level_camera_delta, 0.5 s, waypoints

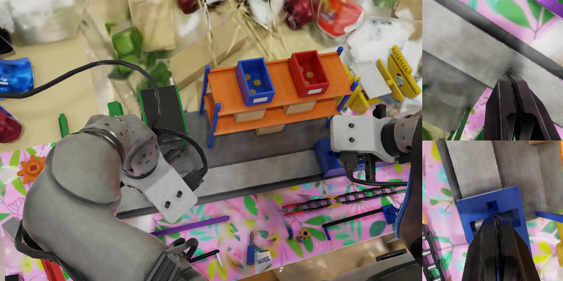R 272 674 329, -40 89 22, 1 -23 97, 0. L -26 689 263, 11 99 2, -72 10 -69, 0. Camera 715, 9 89 45, 100 -10 0

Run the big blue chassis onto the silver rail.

R484500495500497502500
